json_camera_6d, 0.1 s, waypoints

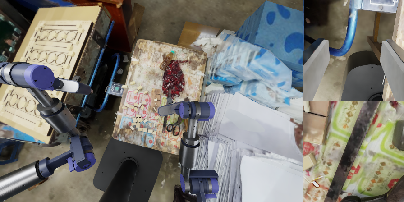R 105 40 704, -3 3 100, 97 -23 3, 90. L -344 -54 602, 7 5 100, 98 16 -8, 40. Camera 816, 0 -13 -99
{"right": {"position": [0.105, 0.040, 0.704], "rotation": [-0.228, -0.974, 0.018, 0.973, -0.227, 0.035], "gripper": 0.090}, "left": {"position": [-0.344, -0.054, 0.602], "rotation": [0.160, -0.986, 0.039, 0.985, 0.157, -0.075], "gripper": 0.040}}

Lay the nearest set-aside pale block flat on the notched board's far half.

{"right": {"position": [0.144, 0.066, 0.684], "rotation": [-0.219, -0.975, 0.024, 0.975, -0.218, 0.035], "gripper": 0.090}, "left": {"position": [-0.241, -0.064, 0.659], "rotation": [0.521, -0.852, -0.055, 0.844, 0.523, -0.120], "gripper": 0.039}}
